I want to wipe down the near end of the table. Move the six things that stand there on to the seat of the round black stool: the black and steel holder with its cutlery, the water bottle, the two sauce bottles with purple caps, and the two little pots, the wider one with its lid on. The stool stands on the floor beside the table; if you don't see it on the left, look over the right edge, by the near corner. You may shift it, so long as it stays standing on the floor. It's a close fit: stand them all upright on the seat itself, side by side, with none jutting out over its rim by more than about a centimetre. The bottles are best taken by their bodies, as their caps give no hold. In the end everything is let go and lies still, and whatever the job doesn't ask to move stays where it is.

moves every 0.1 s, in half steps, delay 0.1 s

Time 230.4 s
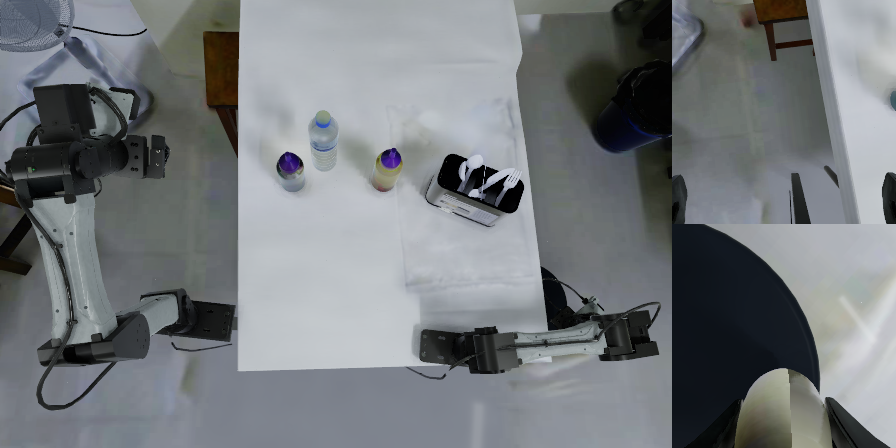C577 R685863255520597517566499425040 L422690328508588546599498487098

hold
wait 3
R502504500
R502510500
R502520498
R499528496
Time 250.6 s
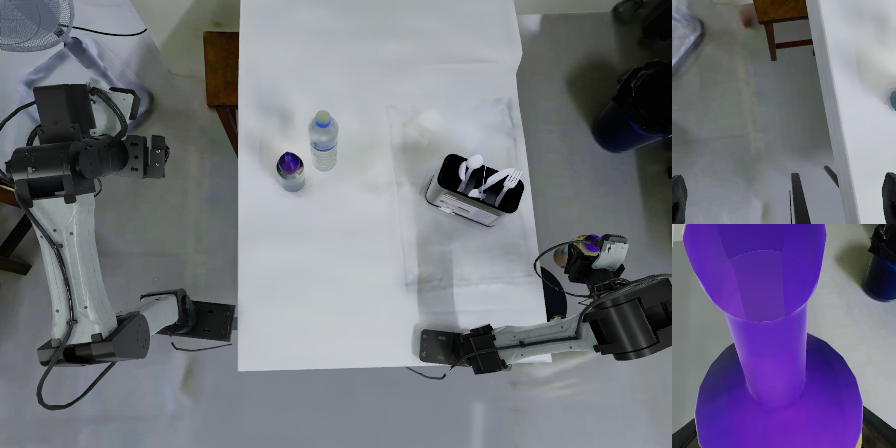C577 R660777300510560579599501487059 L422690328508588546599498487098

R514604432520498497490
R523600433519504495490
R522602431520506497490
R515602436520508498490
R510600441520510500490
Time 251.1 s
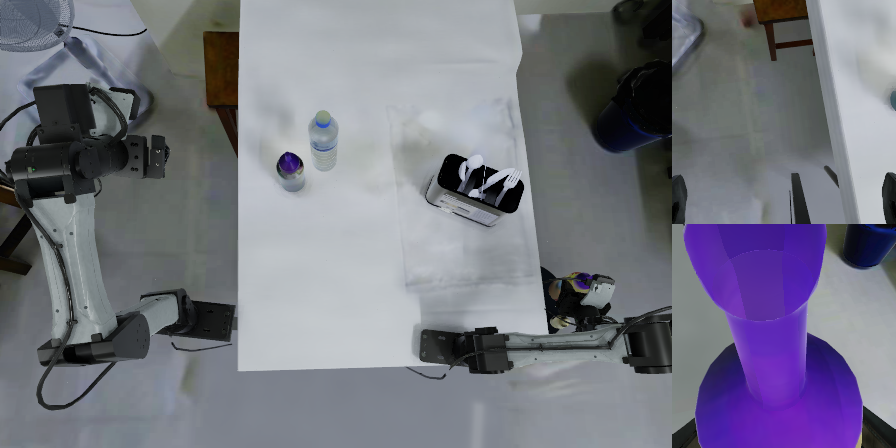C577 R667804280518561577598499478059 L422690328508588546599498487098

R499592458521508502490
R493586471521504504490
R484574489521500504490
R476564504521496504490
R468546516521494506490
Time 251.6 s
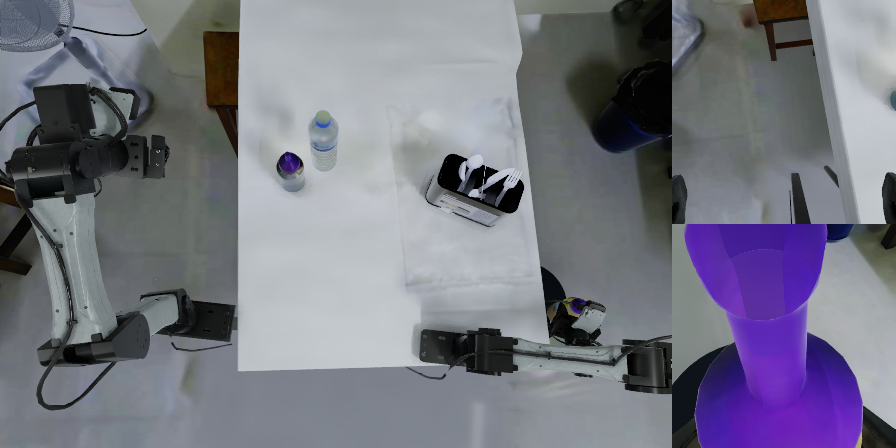C577 R675828265530560574594495467059 L422690328508588546599498487098

R463536521522492508490
R463518523522492510490
R464508525522492510490
R460500525522492510490
R458498526522492512490
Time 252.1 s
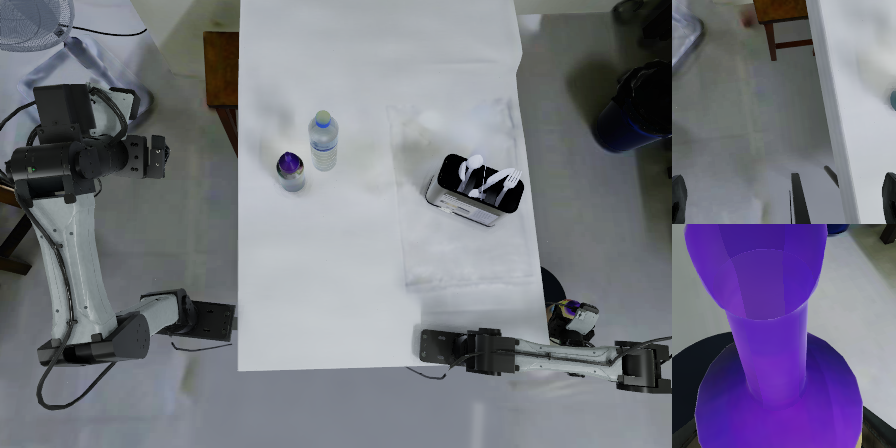C577 R676836265531560574594493467059 L422690328508588546599498487098

R456496524522492512490
R456494524522492512490
R456494524522492512490
R454494526522492512490
R456494526521492513490
R456494524521492513490
R456494524521494513490
R455496522521494515490
R456496524521494515490
R453496523521494515490
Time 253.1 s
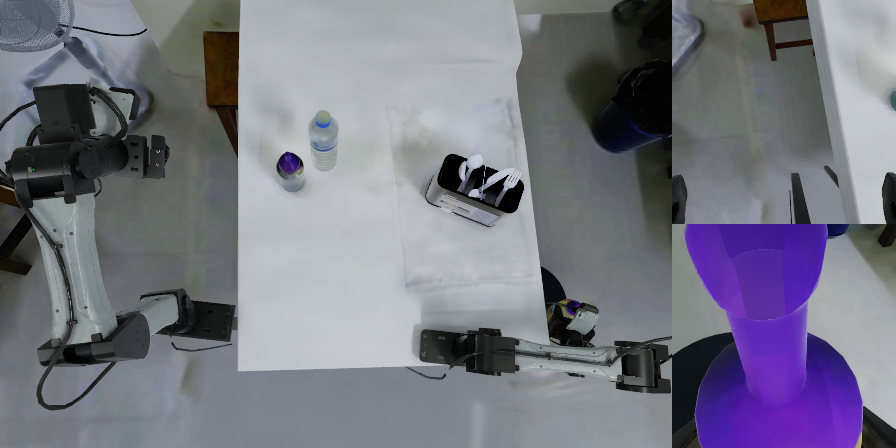C577 R676836265531559574594492467059 L422690328508588546599498487098

R454496524521494515490
R453496523521494515490
R453496523521494515490
R453496523521494515490
R454496524521494515490
R454496524521494515490
R455496522521494515490
R459494521521494513490
R461494521519494513490
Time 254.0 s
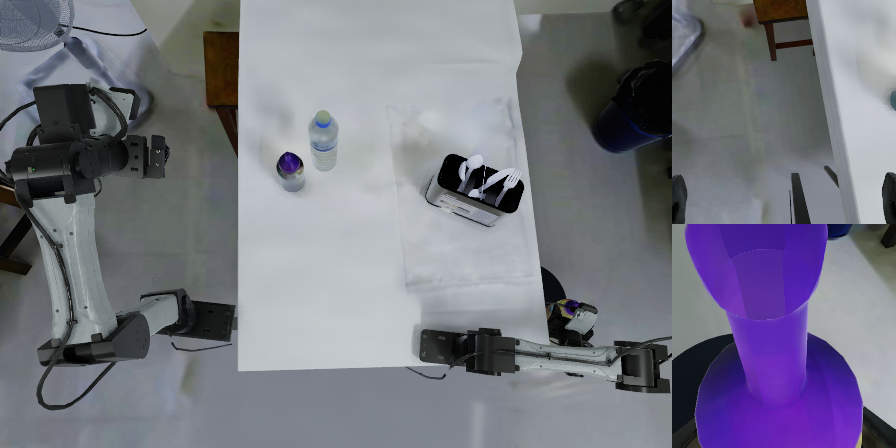C577 R675836265531559575594493467059 L422690328508588546599498487098

R461494521519494513490
R463494519519494513490
R463494519519494513490
R463494519519494513490
R463494521518494511490
R465494520518494511490
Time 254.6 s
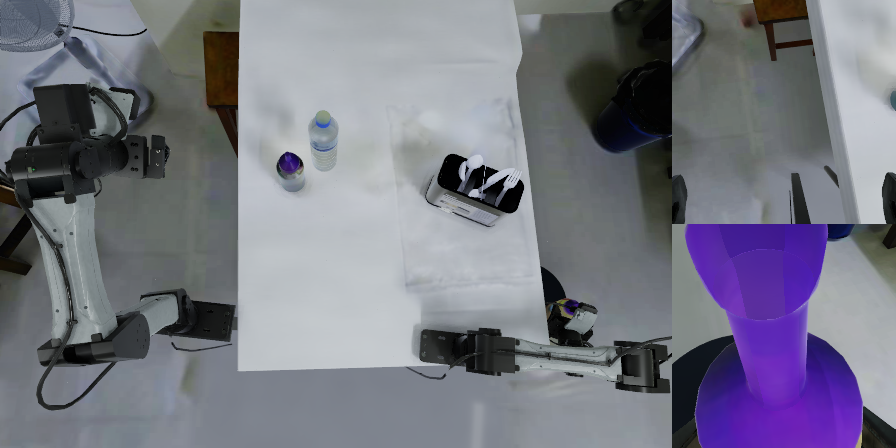C577 R675836265530558576594494467059 L422690328508588546599498487098

R465494520518494511490
R465494518518496511490
R465494518516496511490
R465494518516494511490
R465494518516494511490
R465494518516494511490
R465494518518496511490
R467494518518496511490
R467494518516494511490
R465494518516494511490
R465494518516494511490
R465494518518496511490
R467494518518496511490
R467494518516494511490
R465494520516494511490
R465494520516494511490
R467494518518496511490
R467494518518496511490
R467494518516494511490
R465494518516494511490
R465494518516494511490
R467494518518496511490
R467494518516496511490
R467494518516496511490
R467494518516494511490
R467494518516494511490
R467494518516496511490
R467494518518496511490
R467494518518496511490
R467494518516496511490
R467494518516494511490
R467494518516494511490
R467494518516496511490
R467494518518496511490
R469494518518496509490
R469494518518496509490
R467494518516494509490
R467494518516494511490
R467494518516494511490
R467494518518496511490
R467494518518496511490
R467492518516494511490
R467492520516494511490
R467494520516494511490
R469492518518496511490
R469492518518496511490
R469492518516496511490
R469492518516494509490
R469492518516494509490
R469492518518496509490
R469492518518496511490
R469492518516496511490
R467492518516494511490
R467494518516494511490
R467494518516494511490
R467492518518496511490
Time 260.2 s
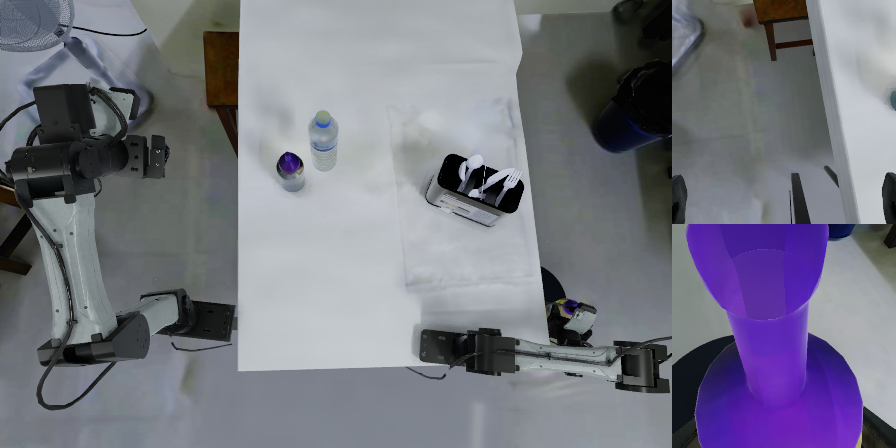C577 R675836265530558576594494467059 L422690328508588546599498487098

R469492518518496511490
R469492518518494509490
R469492520516494509490
R469492520516494509490
R469492520518494511490
R469492518516496511490
R469492518516496511490
R469492518516494509490
R469492518516496509490
R469492518516496509490
R469492518516496511490
R469492518516496511490
R469492518516496511490
R471492517516496511490
R469492518516496511490
R469492518516496511490
R469492518516496511490
R469492518516496511490
R469492518516496511490
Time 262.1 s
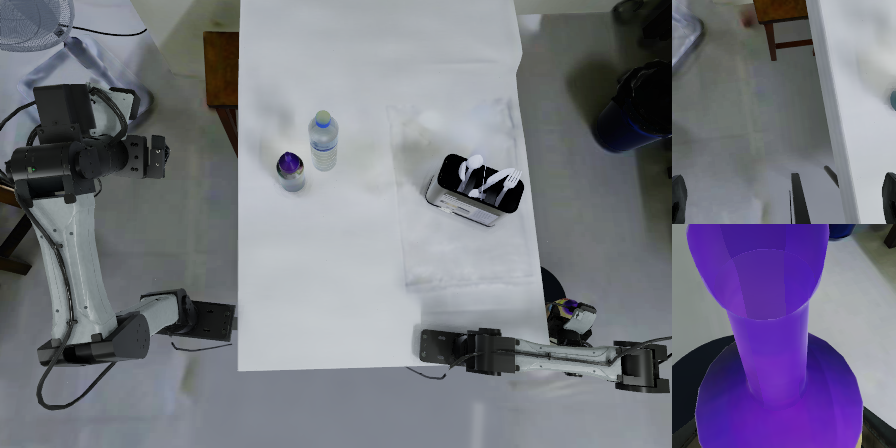C577 R674836265530558576594494467059 L422690328508588546599498487098

R472494515516496509490
R476494514514496508490
R483498509509496506490
R487498506507498505490
R491498506507498503490
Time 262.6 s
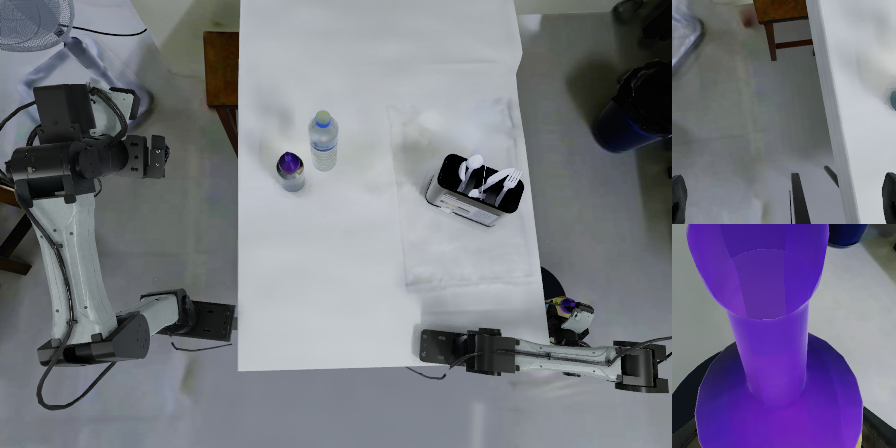C577 R672835267527555579595498468059 L422690328508588546599498487098

R493498505
R493498505
R492500503
R492500503
R494500503
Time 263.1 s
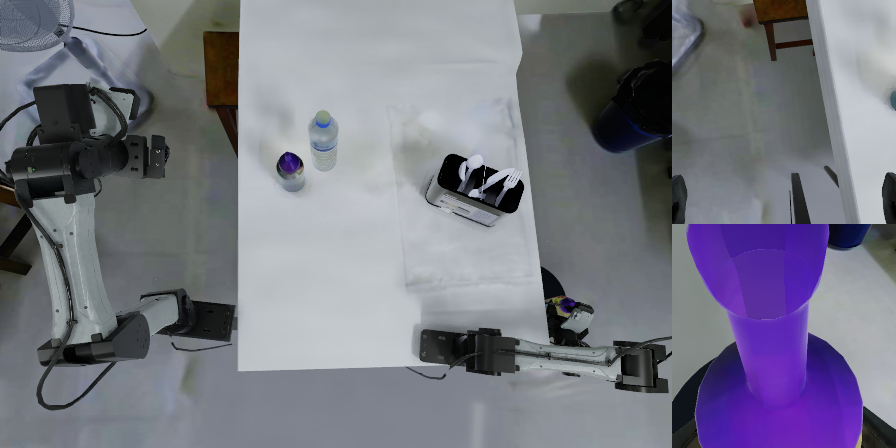C577 R671835268526554580595499469059 L422690328508588546599498487098

R496500503
hold
hold
hold
R500506502
R500512502
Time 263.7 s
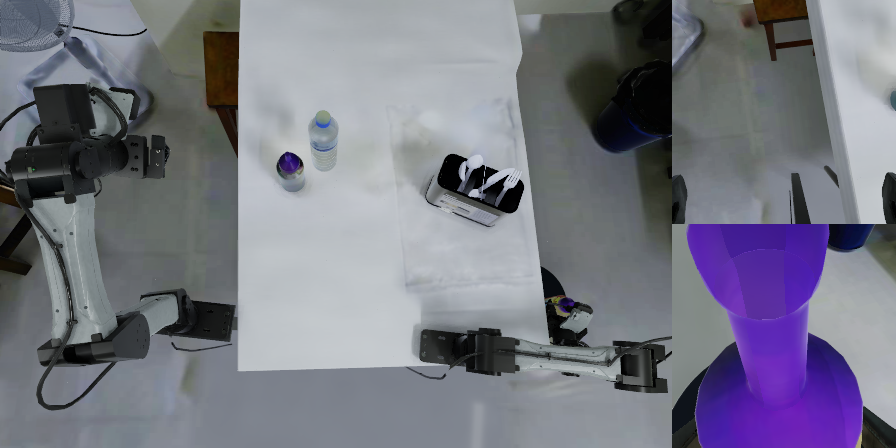C577 R671835268526554580595500469059 L422690328508588546599498487098

R500532500
R500548500
R500560500
R498564500
R500556500
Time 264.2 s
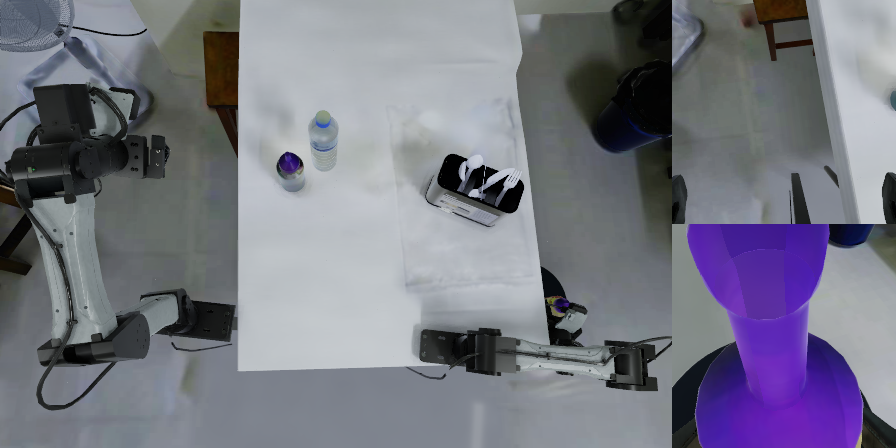C577 R671844268526553581595500469059 L422690328508588546599498487098

R502548500
R502534500
R502526500
R502516500
R502510500
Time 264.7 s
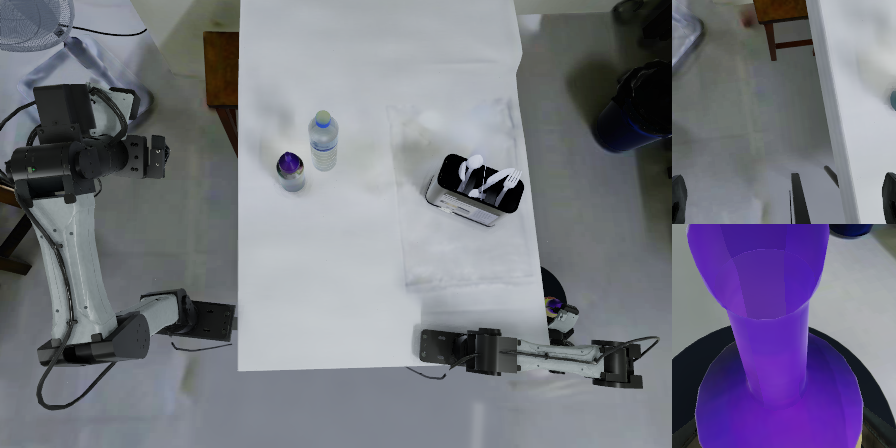C577 R671852268526553581595500469059 L422690328508588546599498487098

R502504500
hold
hold
hold
R500508500
R500516500
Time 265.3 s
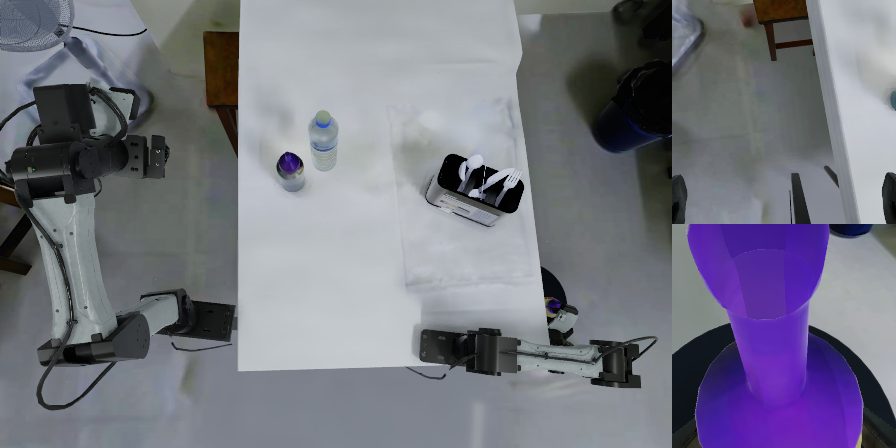C577 R671854268526553581595500469059 L422690328508588546599498487098

R500516500498500500530
R498510498498500502530
R496510499496500503526
R493510497
R491510497
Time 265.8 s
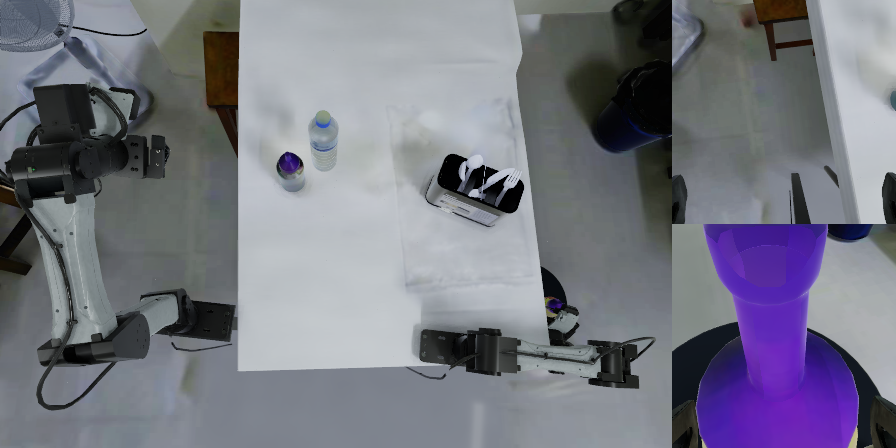C577 R672854268526552582595500470087 L422690328508588546599498487098

R491512497
R491512497494502503500
R498498490496502501500
R503486485
R497476474
R500466464
R507446446495502495500
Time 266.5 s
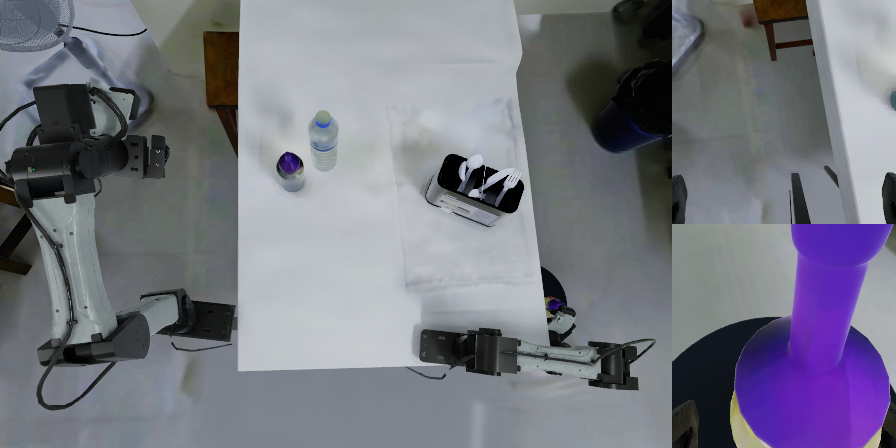C577 R669854268525551582595502470087 L422690328508588546599498487098

R513432437495500493500
R511414435489500494500
R506406442485500497500
R506394466474502503500
R510394486465504508500
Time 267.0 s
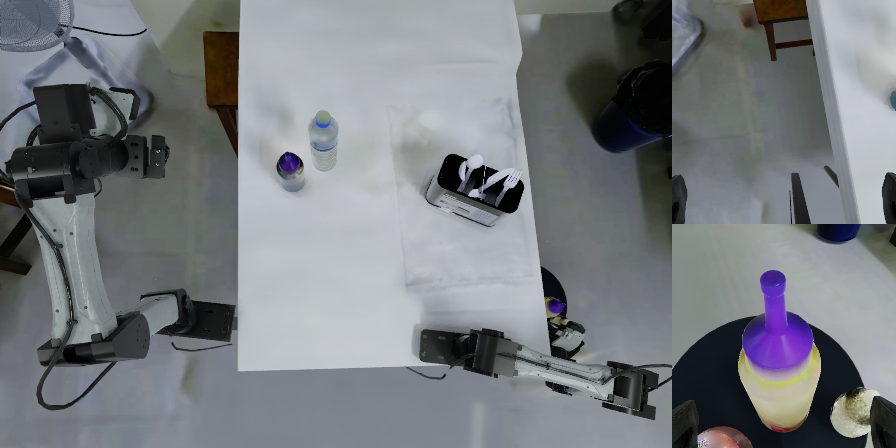C577 R668840256529552581594502466087 L422690328508588546599498487098

R519394513454508514500
R530394531444514516500
R530394545440522519500
R527396550439532521500
R518396544439544523505
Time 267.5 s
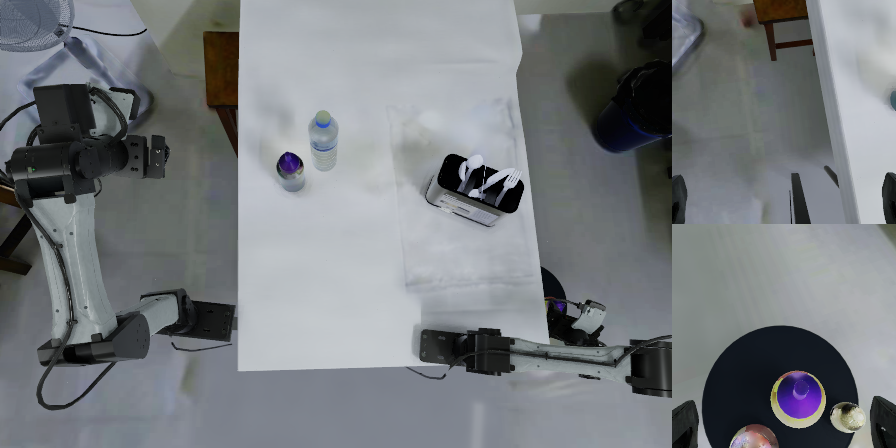C577 R667816265522570567594503466087 L422690328508588546599498487098

R505396538441552525505
R483394529446558528506
R468394524450564529500
R450394517456568528505
R437392513460568527500
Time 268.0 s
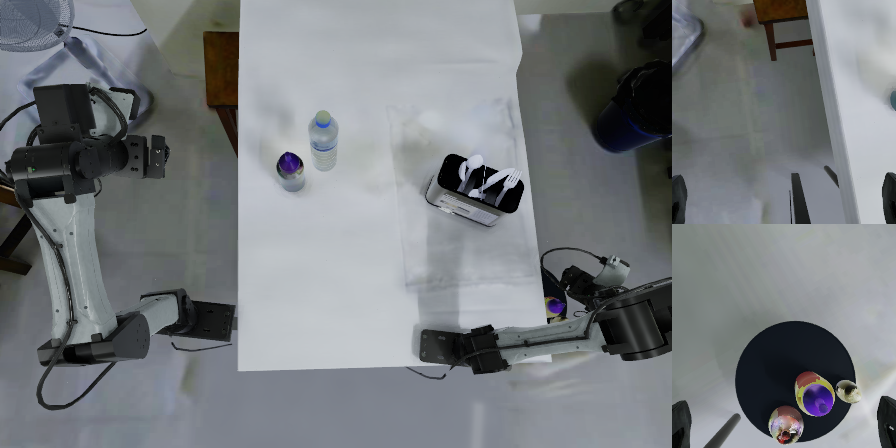C577 R665792281522588543585504448095 L422690328508588546599498487098

R429392511464570525500
R426390509467570522500
R431382510472570515500
R433374512475570510500
R430372508479570506500
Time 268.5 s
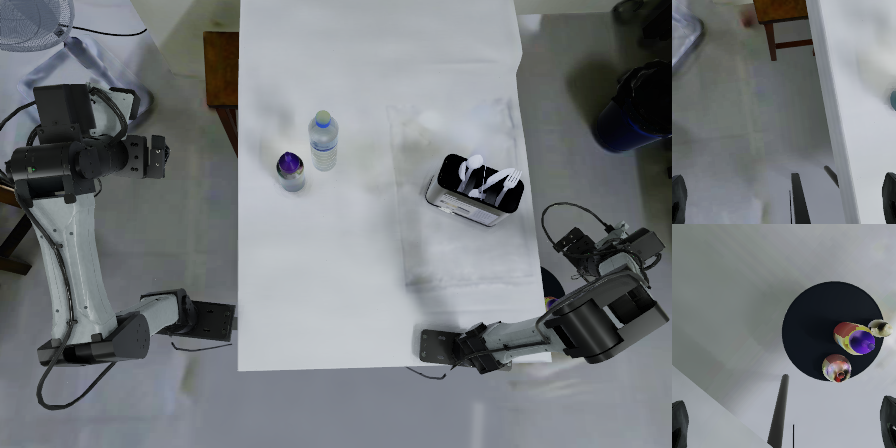C577 R652772292518595526567508426097 L422690328508588546599498487098

R426372507478570504500
R423372501480568502500
R421370500482566499500
R420370496484564499500
R418372494483564497500
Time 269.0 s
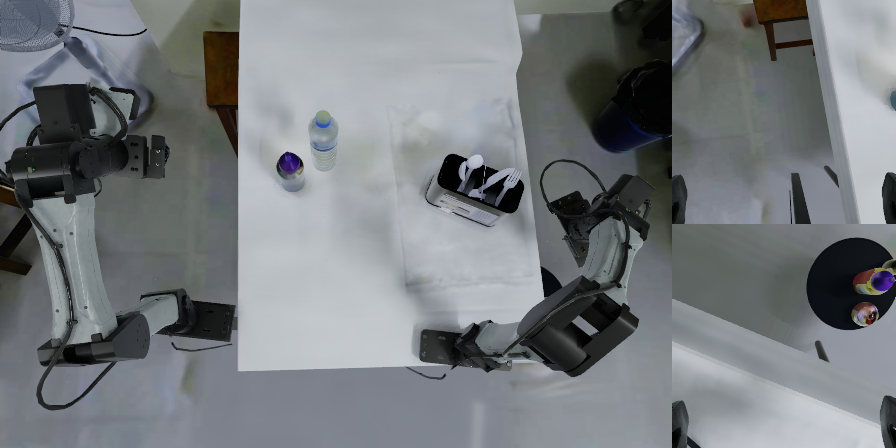C577 R633746304516598515537508408097 L422690328508588546599498487098

R414378495483562497500
R410386496483562495500
R407404500483560497500
R404426507484560499500
R401458515480560500500
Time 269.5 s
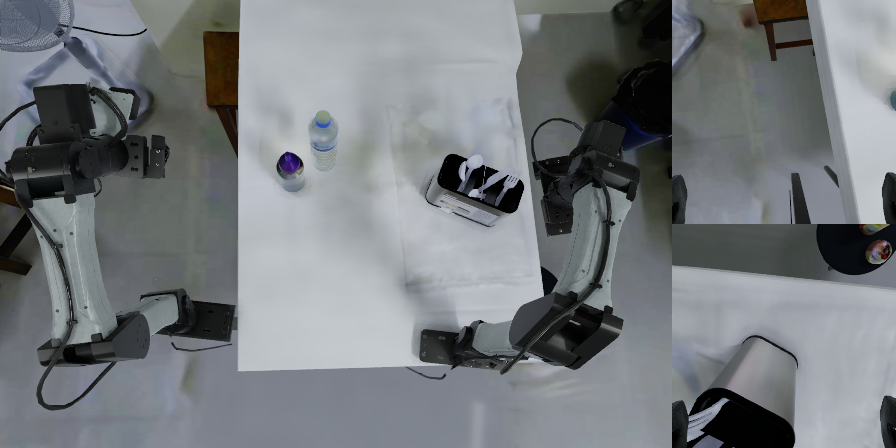C577 R611723314512599510510509401097 L422690328508588546599498487098

R396476522482560501500
R396492531484558501500
R396500535490556500500
R410512532492550499500
R422522530496546499500
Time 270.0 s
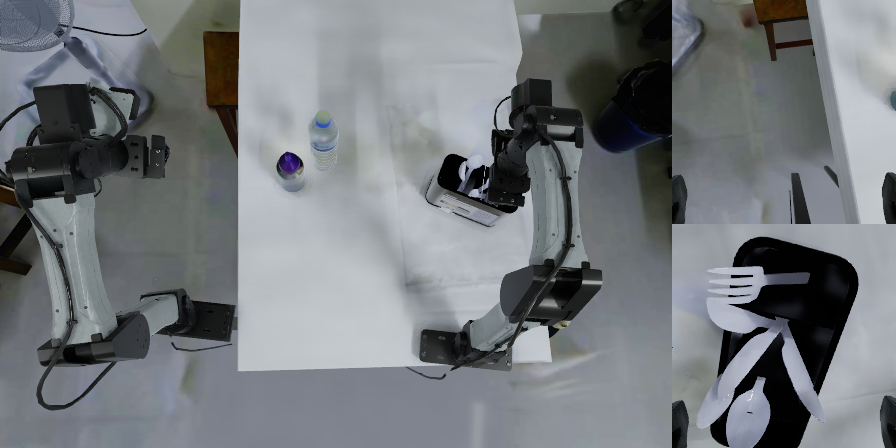C577 R585721325504600501483501402097 L422690328508588546599498487098

R449524521497536494500
R467522518499530492500
R490514514502520489500
R504508511504514487500
R514500508504508487500
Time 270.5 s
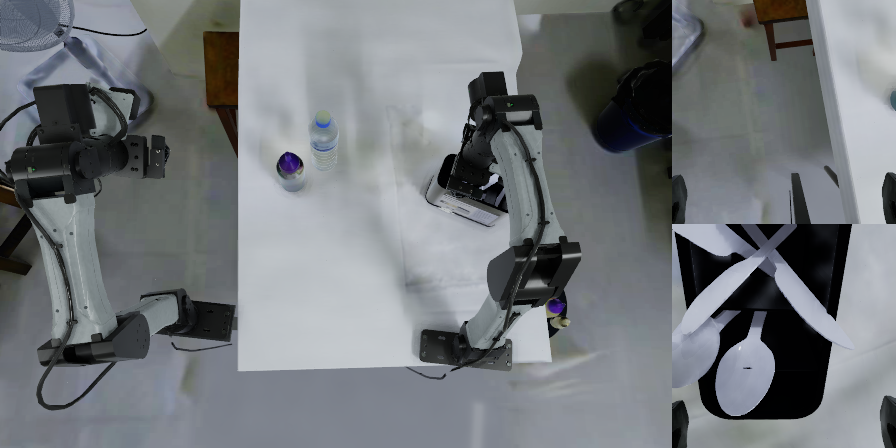C577 R572726329499600497466497406097 L422690328508588546599498487098

R516500501501504486500
R518500499500502486500
R518500499499500484500
R518500497499500484500
R518500497499500484500
R518500497499500484500
R520500497499500484500
R520500497499500484500
R520498498500500486500
